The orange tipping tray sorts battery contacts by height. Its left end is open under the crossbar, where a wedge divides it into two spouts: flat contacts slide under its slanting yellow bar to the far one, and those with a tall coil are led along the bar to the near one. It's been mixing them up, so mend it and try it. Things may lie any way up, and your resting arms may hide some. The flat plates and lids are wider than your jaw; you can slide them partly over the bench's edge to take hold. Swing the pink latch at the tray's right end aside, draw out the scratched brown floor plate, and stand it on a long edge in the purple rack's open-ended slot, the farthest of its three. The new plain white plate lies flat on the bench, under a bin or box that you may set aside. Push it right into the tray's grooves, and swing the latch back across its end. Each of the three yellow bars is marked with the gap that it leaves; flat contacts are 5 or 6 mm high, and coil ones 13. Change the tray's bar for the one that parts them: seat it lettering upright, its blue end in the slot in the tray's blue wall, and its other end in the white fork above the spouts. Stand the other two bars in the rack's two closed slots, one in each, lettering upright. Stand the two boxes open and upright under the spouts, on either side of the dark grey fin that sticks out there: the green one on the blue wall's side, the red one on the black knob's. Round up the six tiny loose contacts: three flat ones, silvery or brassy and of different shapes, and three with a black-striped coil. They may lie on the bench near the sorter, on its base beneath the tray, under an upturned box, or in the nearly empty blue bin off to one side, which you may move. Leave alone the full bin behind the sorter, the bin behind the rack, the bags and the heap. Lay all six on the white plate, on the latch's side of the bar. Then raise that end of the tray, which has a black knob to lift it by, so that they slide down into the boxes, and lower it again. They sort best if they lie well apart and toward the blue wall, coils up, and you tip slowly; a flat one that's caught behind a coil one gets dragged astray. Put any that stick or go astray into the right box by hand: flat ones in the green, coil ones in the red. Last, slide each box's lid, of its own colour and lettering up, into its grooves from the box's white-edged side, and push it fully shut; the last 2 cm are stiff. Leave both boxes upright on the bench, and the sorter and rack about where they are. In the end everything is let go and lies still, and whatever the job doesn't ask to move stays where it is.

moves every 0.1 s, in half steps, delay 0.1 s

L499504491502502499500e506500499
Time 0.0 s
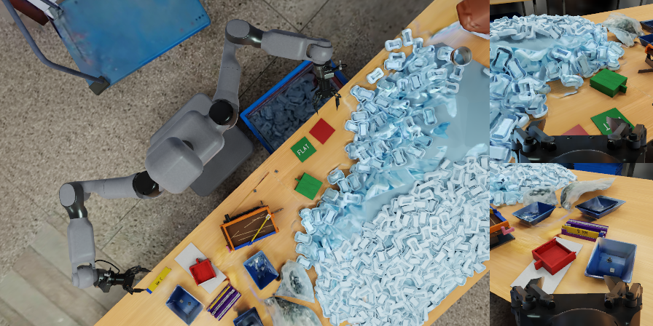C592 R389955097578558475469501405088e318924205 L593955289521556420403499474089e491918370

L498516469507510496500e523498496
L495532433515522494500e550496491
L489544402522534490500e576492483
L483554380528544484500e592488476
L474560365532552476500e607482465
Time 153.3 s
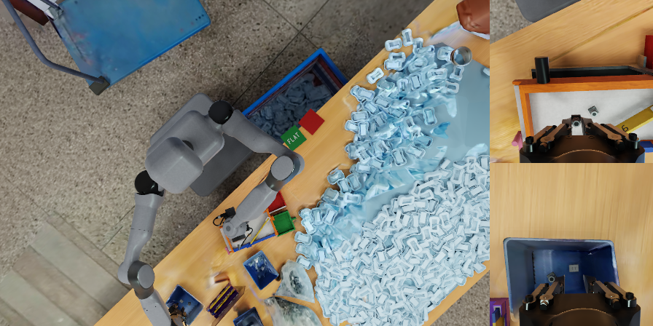C592 R417991054500600501425499566027e391878132 L496979150510596475592500538013e541873235

L498550492e512558486
L495544499
L497522499500500500514
L496508500500500500511
L493500500500500500509
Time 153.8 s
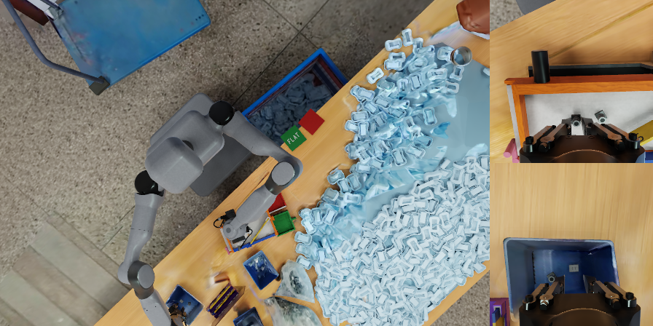C592 R417991054500600501425499566027e391878132 L496988147511596475592500539018e541882231

L494500501
L496500500e503510501
Le505510501
L497502502
hold
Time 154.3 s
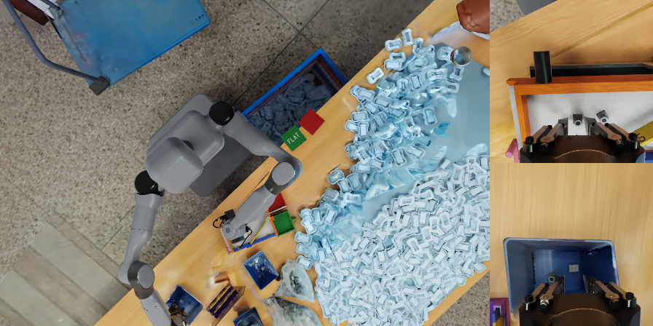C592 R417991054500600501425499566027e391878132 L496988147511596475592500539023e541883231

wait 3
R499512498
R497524499
R498538501
R500546500
R500540500
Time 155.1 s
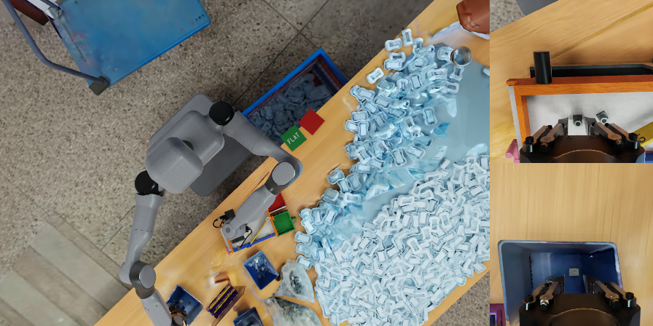C592 R416997054500600500425499566027e391881131 L495988148511596475592500539023e542883231

R502530499e494522494
R503514498e489516497
R503508501
hold
R502504499
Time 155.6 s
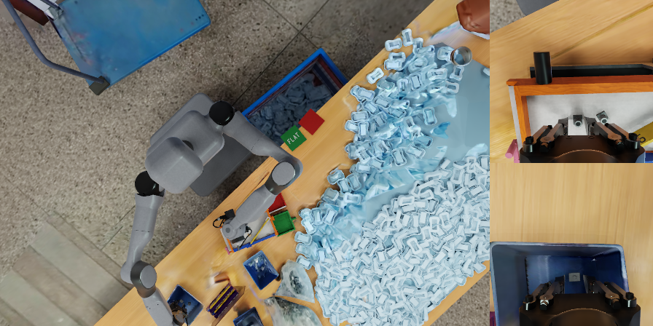C592 R416999054500600501425499566027e391885130 L495988148510596475592500539023e542883231

R502502499499500498473
R503500501499500498473
R501500502500500500483
R501502502500498500485
R501502502500498500485
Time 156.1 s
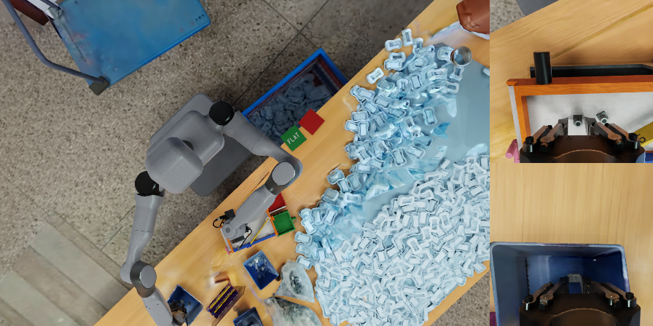C592 R417999054500600500425500566015e391885130 L495988148510596475592500539023e542883231

R501502502500500500485
hold
hold
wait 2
R501482502 L498482501
R501464502 L499466503
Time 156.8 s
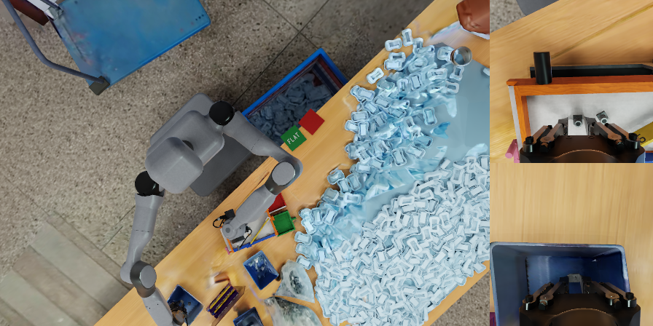C592 R417999054500600500425500566015e390884131 L495988148510596475592500539023e542883232

R508434505501498497490 L502448508501496513500
R511416514502496496490 L506440515504492526500e538504549
R544428546509490488490 L516452519507484543500e555526570
R572452578517484481490 L515470521509478555500
R588466599519480477490e459490513 L526482524512472560500
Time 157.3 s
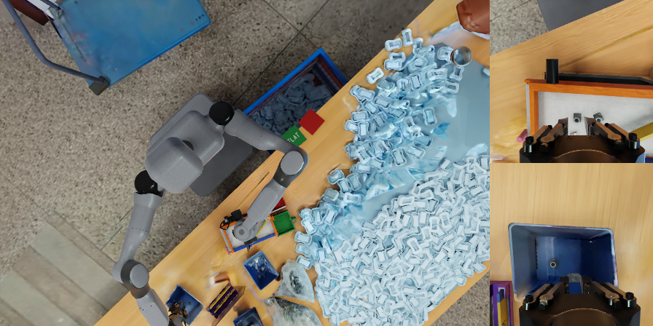C592 R422987060505600505422501562015e385876134 L495977153489597480587519546023e549884242

R594468600516480476490e459494513 L524484525510470561500
R597472605514478480490 L527490526509466559500
R595474606510478482490 L528494528511464558500
R595478606506478487490 L525496527510462557500
R592482606502480492490 L528496528508458553500
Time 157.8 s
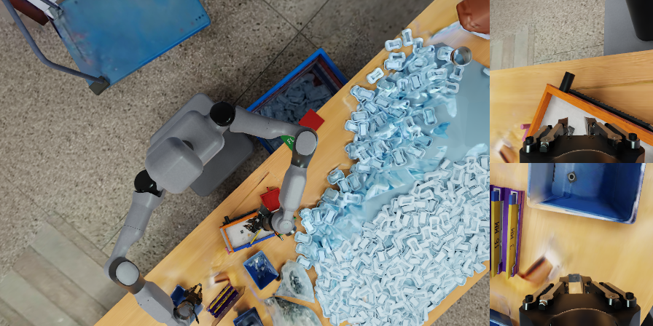C592 R445980086520596519413509548015e378873137 L498974161445581480550552569023e560896263

R594484609495478496490 L524498530509454550500
R594484609491478501490e520472507 L522502533512452548500e512552600
R593488610488478507490 L519504535513450546500e504542602
R593490610484476509490 L519504533512448544500
R590496609481476516490 L519506535513448539500
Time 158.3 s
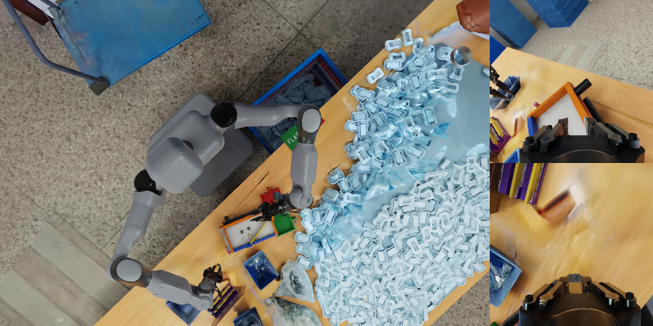C592 R469976111516597515406511532015e385865139 L504972167428554457491554583023e564907287

R589500608479478519490 L518510538515446538500
R575510593482480517490 L515508538515444533500e481484597
R561516576486484515490 L515510538518442531500e478474592
R534532542492492510490 L513510539522444526500
R518544522498494504490 L513510539523444524500
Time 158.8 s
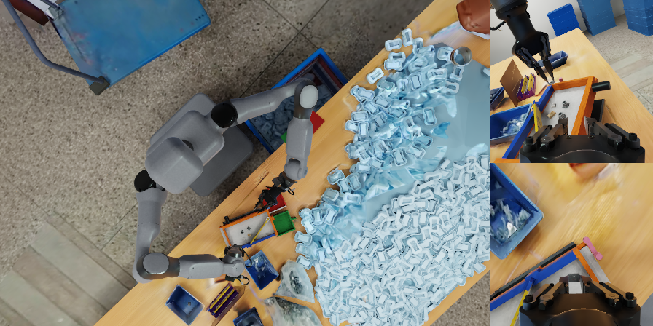C592 R488978133501600501401501517015e410856143 L510974175445543429435531569023e559907312

R500548504 L511508538527446521500
R500540500 L510512541531448521500
R501522497500500500514 L512512537537454520500e483480533
R501506497500500500509 L513510534542458520500e494478513
R502500496497500499507 L518510531544462516500
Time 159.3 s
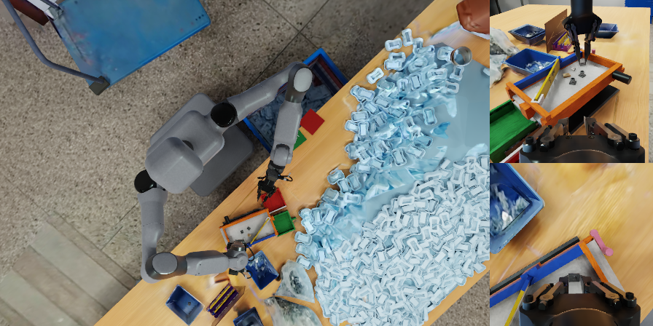C592 R489987135499600501401499515020e416859142 L515979184472559424406499533023e554904326

L519512533549464515500
L521512527545464509500
L523512524540466502500
L518518527537466497500e523454433
L521518525534466491500e524440419
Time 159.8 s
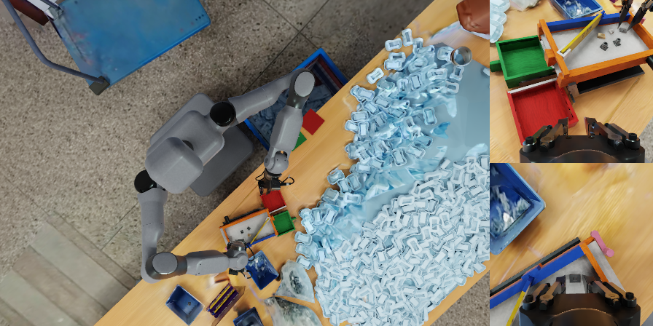C592 R489987135500600500401500515024e416859142 L520985194488584448402482493023e557900318

L523524531539464487500
L524526530538462485500
L520520518528472488500
L516512511518480492500e501458430
L514504504509488495500e498468462
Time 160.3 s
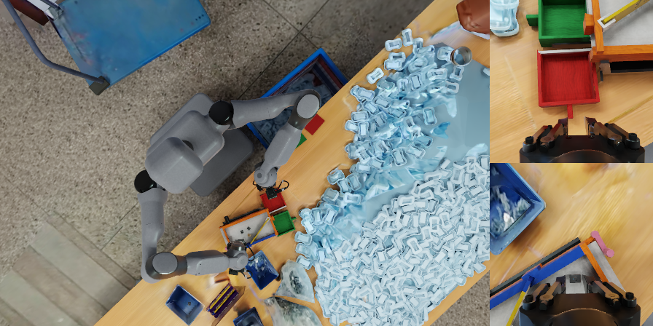C592 R489987135500600500401500515024e416859142 L525991201508597476409498460023e562888296

L512500500502498496500
L509500499
L506500499
L506500499
L506500499
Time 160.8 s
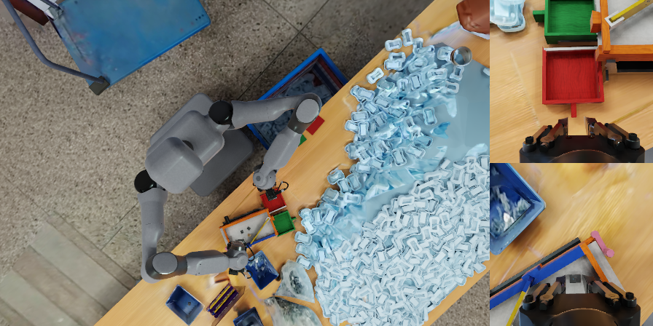C592 R489987135500600500401500515024e416858142 L526991201510597477409500459023e561885293

hold
hold
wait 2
R500480500 L501512497
R500462500 L501524495
R488448484502512499500 L500542493
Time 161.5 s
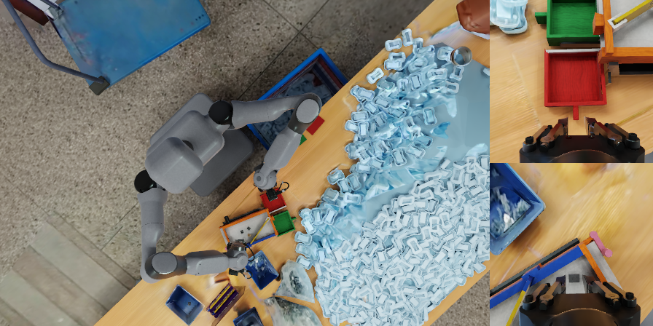C592 R489985134499600499401499515024e415858142 L527992201510597477409500459023e561885292

R476444468504522500500 L502550492
R450464427505542501500 L501546495e502506468
R432488401505558501500 L500536496e502498471
R419504385505566501500 L501516497502498499477
R421504386505566501500 L500506500502498499477
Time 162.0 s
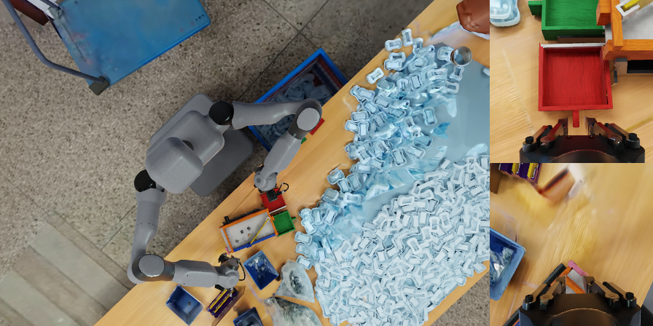C592 R477977119499600504412497547024e404857141 L527999199510597477409500459018e562887286

R419508385504566502500 L499502494502502499486
R419514385502564503500 L500500488500504500492
R417518386502562503500 L500500484500504500491
R419520385499562503500 L499500482500502500491
R416522385498560501500 L497500488500502500514
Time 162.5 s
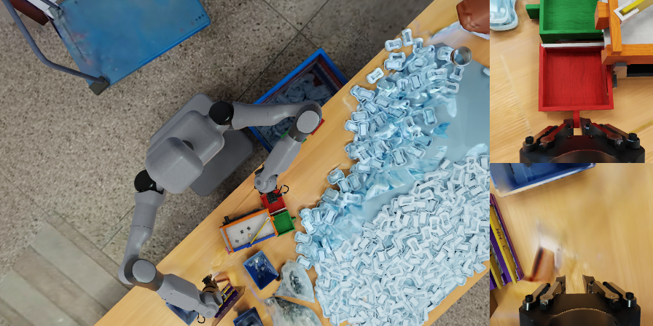C592 R454980089499600507457493590024e395866137 L527999196510597477408500460009e562887284

R417524386497558502500 L498500497500502500513
R417530386495556503500 L497500499500500500511e496486493
R418532388495554503500 Le495484491
R421534393494548501500
R427534399491544501500
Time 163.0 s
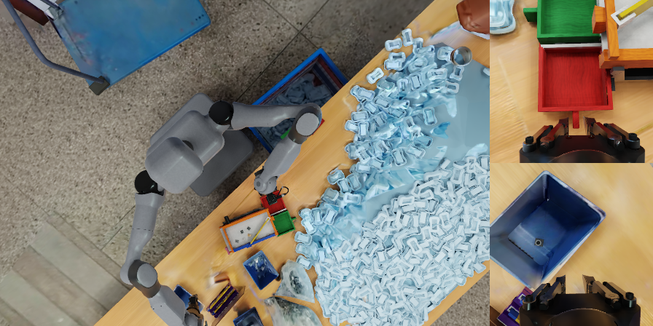C592 R435987065500600504499496600024e394875133 L527999195510597477408500460021e562885282

R451524429493532500500
R468514454496520500500
R490504478499508498500
R498500492
hold
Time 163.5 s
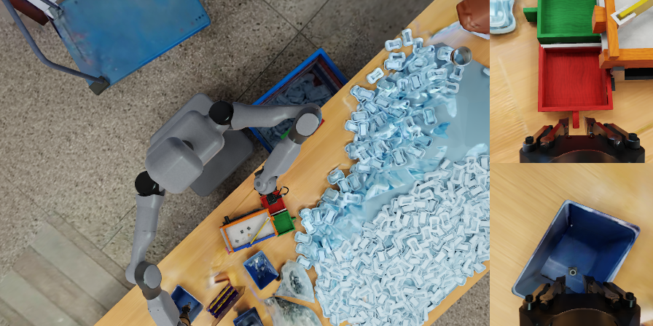C592 R426992052500600500519500598024e396884130 L527999195510597477408500460021e562885282

hold
hold
hold
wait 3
R500512500
R500524500
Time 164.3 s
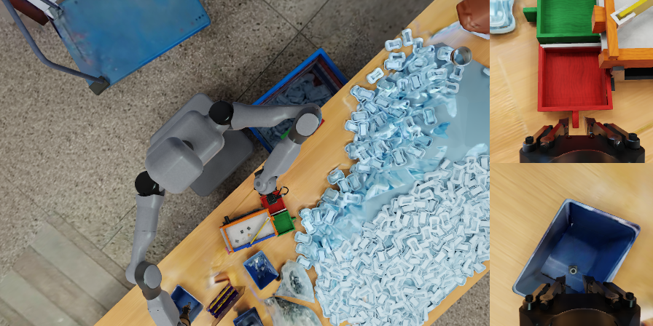C592 R426992052500600500519500598024e396885130 L527999195510597477408500460021e562885282

R500538500
R502546499
R499540498
R497530499
R499514498
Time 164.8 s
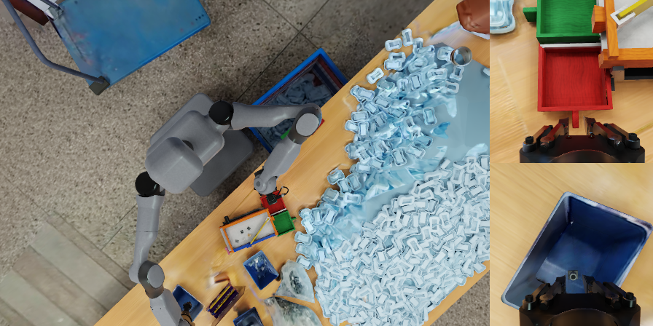C592 R426999052500600501519499598024e398890129 L527999195510597477408500460021e562885282

R500506500
R501502497
R499504498
R499502498498500501476
R500500500498500501476e507494500
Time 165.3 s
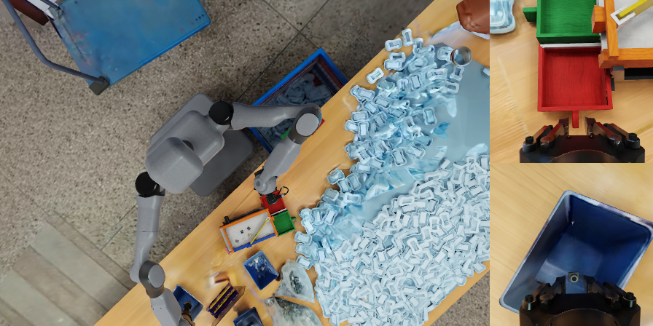C592 R426999051500600500519500598015e399891129 L527999195510597477408500460021e562885282

R501500502500500500486
R497500499501500502486
R496500500501500502486
R495500499
R495500499
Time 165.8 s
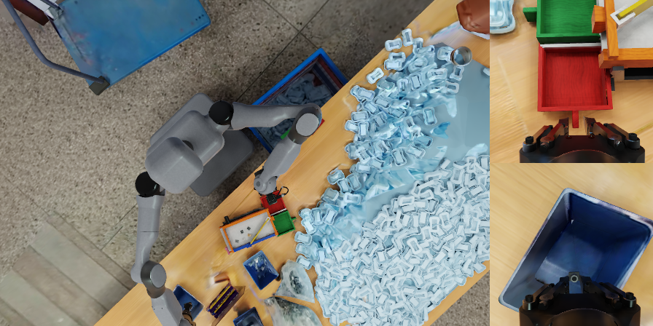C592 R427999052500600500519500598015e400890129 L527999195510597477408500460021e562885282

R496500498
R497502499
hold
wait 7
R498484501
R498468501
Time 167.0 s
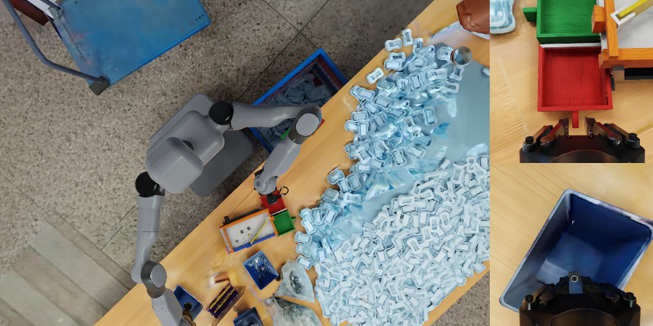C592 R426999052500600500519500598015e399889129 L527999195510597477408500460021e562885282

R504436502501500497490
R506418510501498495490
R529428541512486481490
R549452576524476470490
R559466595527470463490
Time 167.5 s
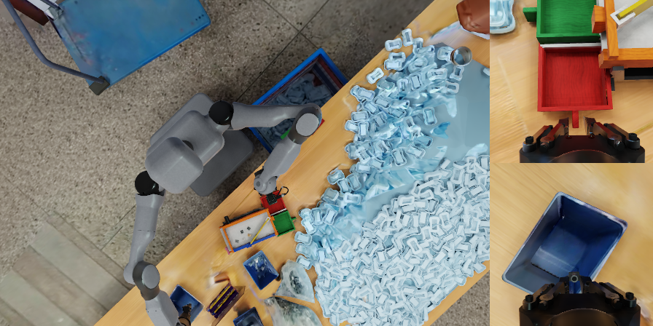C592 R430988058508599507511492599015e394881131 L527999195510597477408500460021e562885282

R568466604525468460490
R570470607520468463490
R572474611516466465490e460486512
R574476614510466469490e464480514
R569480613504468475490
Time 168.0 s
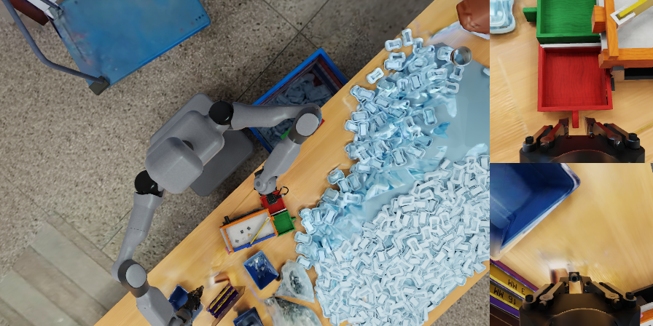C592 R447981084533589530477476594015e383878134 L527999195510597477408500460021e562885282

R568482615494468482490
R570482614488468488490
R573482620482466497490
R570488619477466504490
R572490622472462512490
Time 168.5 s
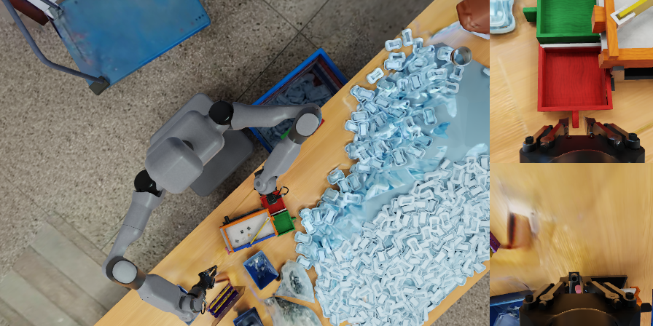C592 R465977110533590530450489586015e378870138 L527999195510597477408500460021e562885282

R568494620466462518490
R566496616465464523490
R562500612466464529490
R547510588471470526490
R536518569479478519490
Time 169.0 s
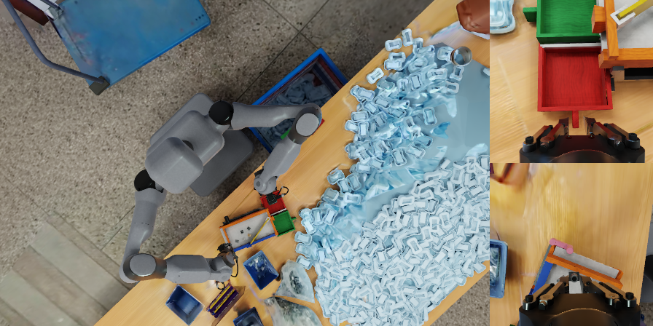C592 R481977136507599507427500568015e399855143 L527999195510597477408500460021e562885282

R517532536490488511490
R511542519496494505490
R502542503e533506501
R502536503e528502504
R501518497500500500514
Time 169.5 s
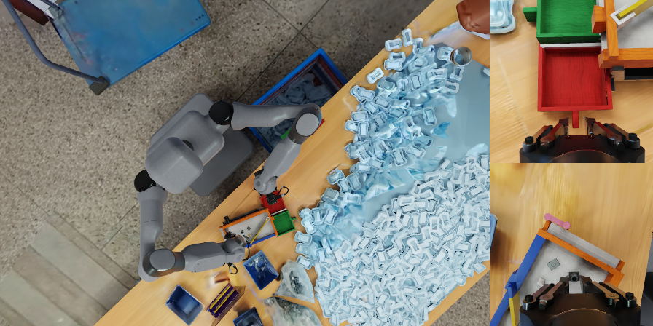C592 R485985144500600500422500562015e416853145 L527999195510597477408500460021e562885282

R500506500500500500510
R502498499499500498507
hold
hold
hold
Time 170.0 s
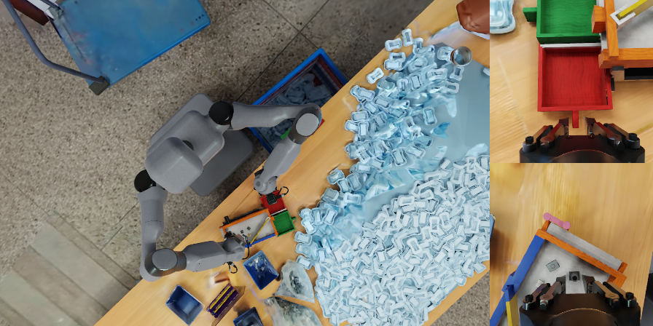C592 R485987144500600500422500562024e416852146 L527999195510597477408500460021e562885282

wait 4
R502484499
R502470499
R500454507498492501500
R496444516496482500500
R490462531491460501505
R484484544487444501505
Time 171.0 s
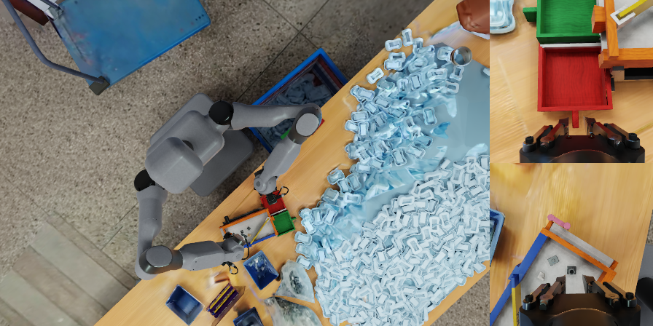C592 R484977145500600495414503550025e414846151 L527999195510597477408500460021e562885282

R475498556486438504507
R476500558486438504505
R476500558484436505507
R476500558484436505505
R475500556486440504506
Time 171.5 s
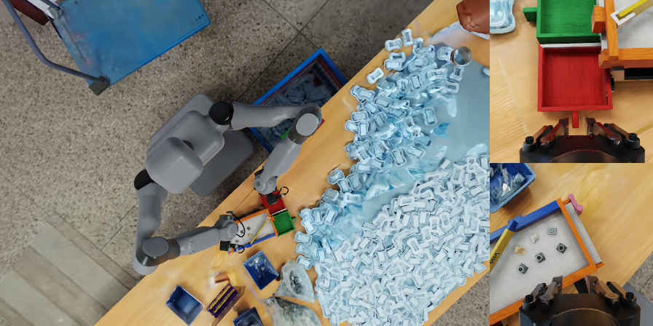C592 R480976157503598483400504501033e414839158 L527999195510597477408500460021e562885282

R475502552486442504500
R481502539490458503500
R486502527495474503500
R495500512498488501500
R497500506e504492511
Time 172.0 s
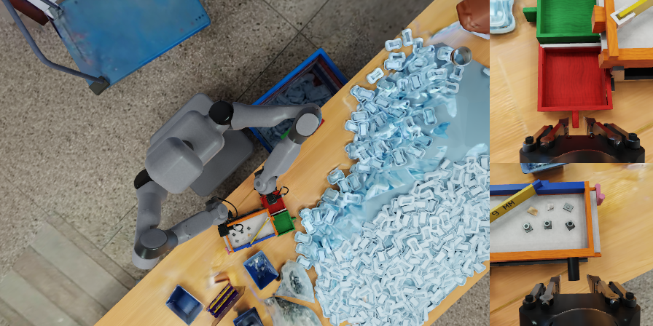C592 R476976166509597476407500464038e415834164 L527999195510597477408500460021e562885282

Re506494510
hold
hold
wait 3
R501514497
R501530495
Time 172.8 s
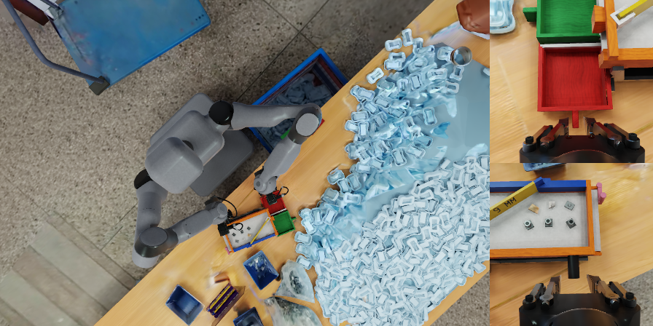C592 R476977166509597476407500464038e416834165 L527999195510597477408500460021e562885282

R503544489
R506550487
R505544488
R503534489e536514498
R503516494500500500462e521504504
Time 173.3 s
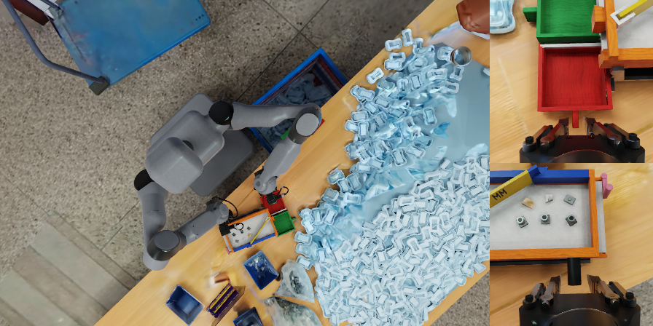C592 R477988164509597477407500463038e424839161 L527999195510597477408500460021e562885282

R501504495498500501462
R503500498500500500473
R502500499500500500481
R501500497500500500481
R502500496499500498481
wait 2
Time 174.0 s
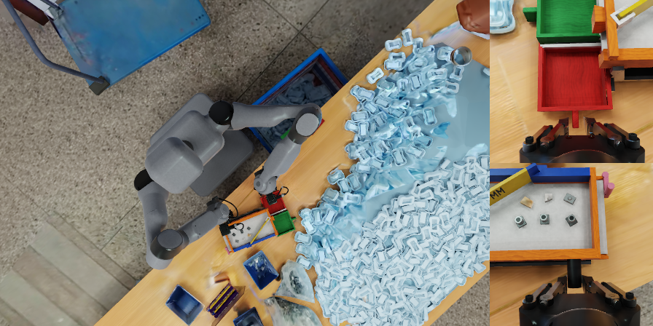C592 R477988164509597476407500463020e426839162 L527999195510597477408500460021e562885282

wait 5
R503490498
R503482498
R506472499
R506470499
R509470499
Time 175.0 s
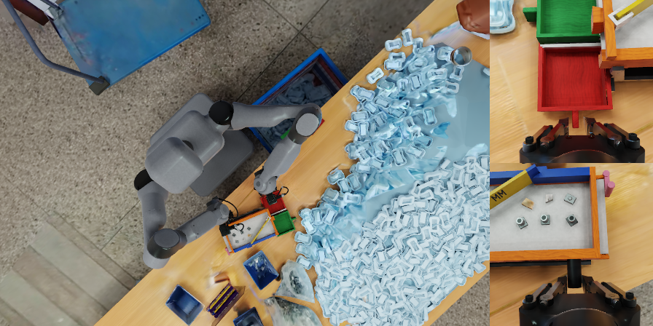C592 R477985164509597476407500463020e423837163 L527999195510597477408500460021e562885282

R509470499
R509470499
R510472501
R509478499
R506484499
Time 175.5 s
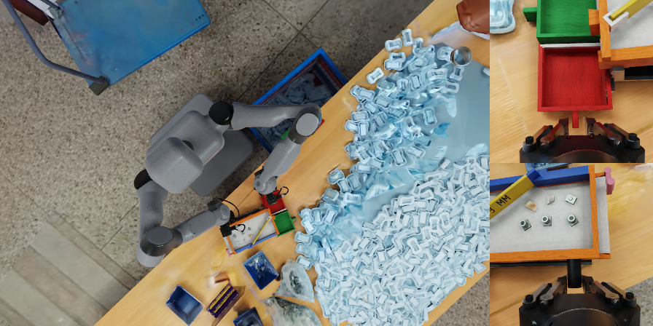C592 R479978164509597476407500463020e419834166 L527999195510597477408500460021e562885282

R506488499
R506490499
R504492500
R504492500
R506492499
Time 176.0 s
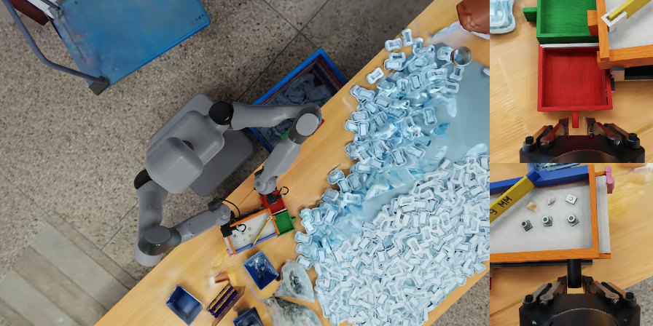C592 R479976165509597476407500463020e418833167 L527999195510597477408500460021e562885282

R506492499
R506492499
R506490499
R506490499
R506492499
